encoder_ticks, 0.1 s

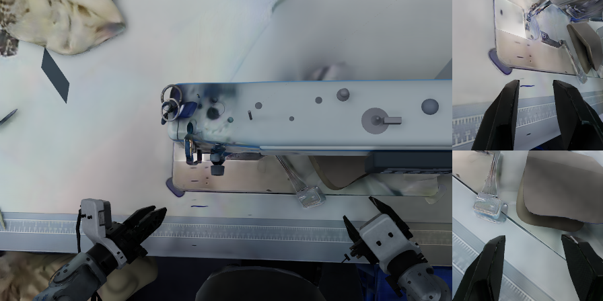R joints 27 -29 0 -46 3 25 31, 179 -135 56, 68 46 -57, 62 -78 11, 46. L joints 48 59 28 -28 -91 26 -25, 161 204 77, 67 -55 -50, -10 -73 67, 28. Camera 152 3 861, 15 11 -98, 5 -99 -10
2353,1718,2051,1526,2085,2336,2395,46,2596,2724,2362,1730,1015,2344,1768,28

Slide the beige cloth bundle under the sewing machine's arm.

2391,1710,1984,1531,2141,2305,2437,60,2596,2724,2362,1730,1015,2344,1768,28
